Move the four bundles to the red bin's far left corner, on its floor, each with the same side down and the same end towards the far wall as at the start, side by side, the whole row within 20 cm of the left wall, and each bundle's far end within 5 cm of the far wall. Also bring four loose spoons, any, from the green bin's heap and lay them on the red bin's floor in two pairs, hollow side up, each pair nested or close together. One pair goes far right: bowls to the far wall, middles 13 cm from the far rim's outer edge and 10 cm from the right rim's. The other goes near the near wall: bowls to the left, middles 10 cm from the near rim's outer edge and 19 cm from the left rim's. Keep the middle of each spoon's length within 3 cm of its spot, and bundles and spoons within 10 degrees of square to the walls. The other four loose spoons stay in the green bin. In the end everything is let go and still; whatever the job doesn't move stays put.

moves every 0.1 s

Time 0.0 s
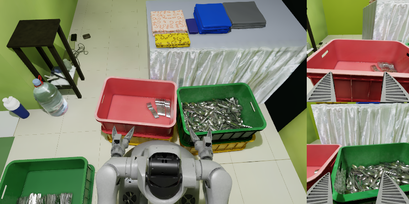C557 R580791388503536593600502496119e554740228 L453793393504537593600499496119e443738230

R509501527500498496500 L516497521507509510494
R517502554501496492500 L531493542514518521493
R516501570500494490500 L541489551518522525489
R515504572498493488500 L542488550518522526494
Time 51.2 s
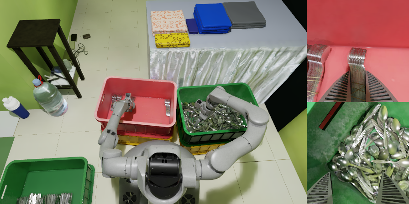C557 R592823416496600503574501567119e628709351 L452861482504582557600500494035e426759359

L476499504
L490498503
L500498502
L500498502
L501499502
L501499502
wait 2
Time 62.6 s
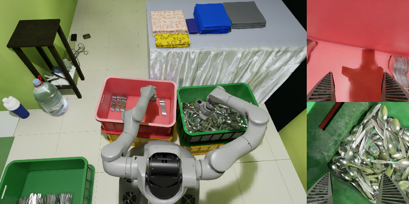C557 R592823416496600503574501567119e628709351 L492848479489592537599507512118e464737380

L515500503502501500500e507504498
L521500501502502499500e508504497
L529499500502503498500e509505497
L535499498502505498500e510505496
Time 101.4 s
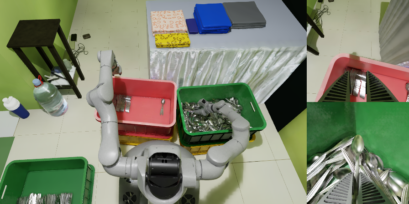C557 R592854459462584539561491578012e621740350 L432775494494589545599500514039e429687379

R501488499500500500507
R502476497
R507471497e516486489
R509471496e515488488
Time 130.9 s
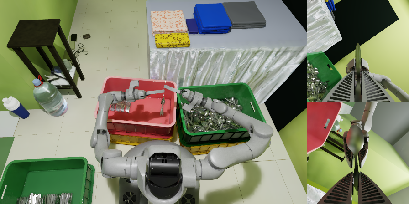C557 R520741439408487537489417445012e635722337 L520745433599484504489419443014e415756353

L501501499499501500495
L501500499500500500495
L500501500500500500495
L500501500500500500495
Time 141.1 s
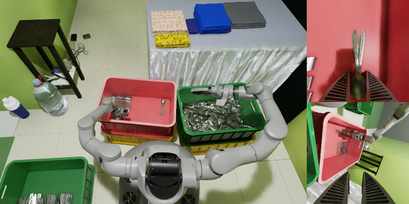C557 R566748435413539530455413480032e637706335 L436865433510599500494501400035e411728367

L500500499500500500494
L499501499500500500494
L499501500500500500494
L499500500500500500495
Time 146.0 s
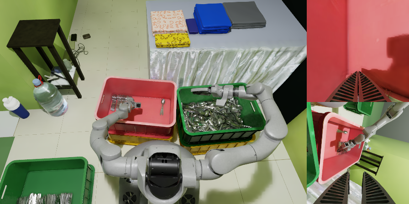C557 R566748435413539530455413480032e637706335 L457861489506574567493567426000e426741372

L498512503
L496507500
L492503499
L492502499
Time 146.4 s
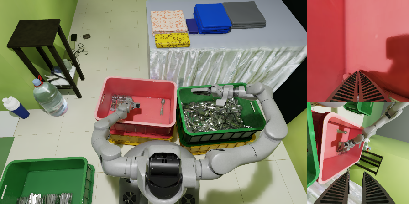C557 R566748435413539530455413480032e637706335 L455863490506574567493567426000e428742372

L490501500
L490501500
L494501500
L496501500
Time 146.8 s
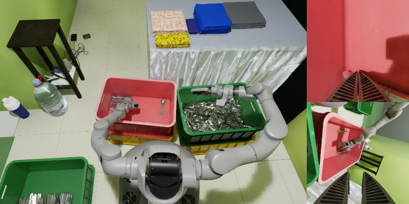C557 R566748435413539530455413480032e637706335 L452864490506574567493567426000e427742372

L503492494500499500514
L510482488500499500506
L504467482500500499505
L495455480
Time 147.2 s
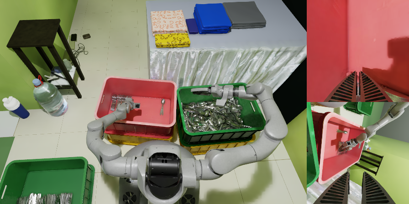C557 R566748435413539530455413480032e637706335 L456855484507574567493567426007e418737369

L485446479495500499512
L484442478491500499509
L482435482490500499513
L483435482489500498510
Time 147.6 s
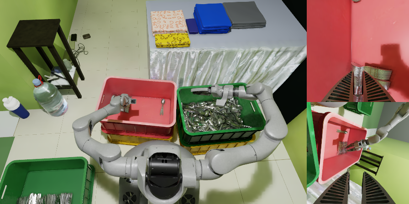C557 R566748435413539530455413480032e637706335 L450833474508583555493555417022e405721363

L483434484489501498513
L485434483489502498510
L487434483489501498513
L487434483489501498510
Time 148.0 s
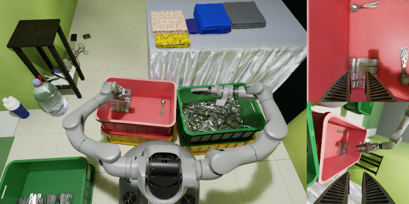C557 R566748435413539530455413480032e637706335 L444812466510591540492541409037e400708359

L487435483489502497513
L487435483489502497510
L492460492494501499505
L500484501
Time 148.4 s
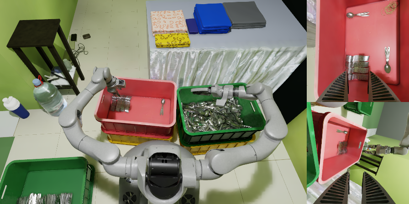C557 R566748435413539530455413480032e637706335 L439789460513595527491528404049e399698358

L502499500
hold
hold
hold
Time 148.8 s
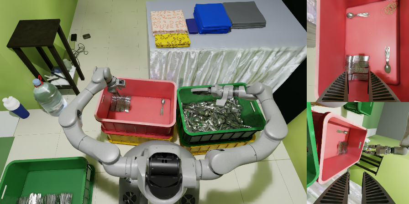C557 R566748435413539530455413480032e637706335 L439789460513596527491528404049e399698358

hold
hold
hold
hold
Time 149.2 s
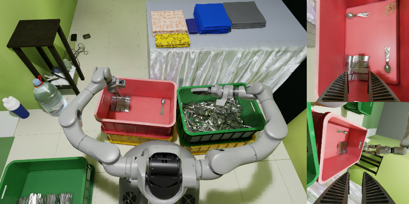C557 R566748435413539530455413480032e637706335 L439789460513596527491528404049e399698358

hold
hold
hold
hold
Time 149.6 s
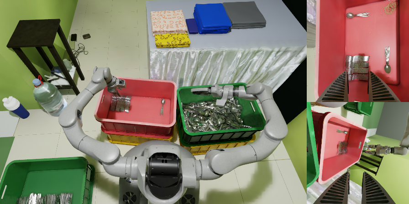C557 R566748435413539530455413480033e637706335 L439789460513596527491528404049e399698358

done
